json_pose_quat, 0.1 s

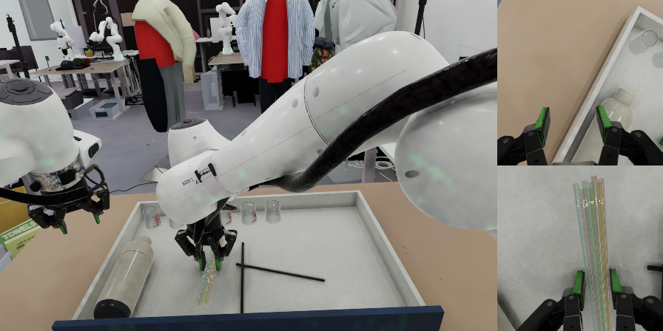R 480 81 20, 1 0 -100, -9 -100 0, 28. L 469 341 158, 37 20 -91, 49 -87 0, 54. Camera -97 -48 556, 89 4 -45, 1 -100 -7
{"right": {"position": [0.480, 0.081, 0.020], "rotation": [0.001, 0.999, -0.045, 0.003], "gripper": 0.028}, "left": {"position": [0.469, 0.341, 0.158], "rotation": [0.052, -0.945, -0.245, -0.209], "gripper": 0.054}}

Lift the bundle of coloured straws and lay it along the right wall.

{"right": {"position": [0.480, 0.081, 0.021], "gripper": 0.000}, "left": {"gripper": 0.055}}
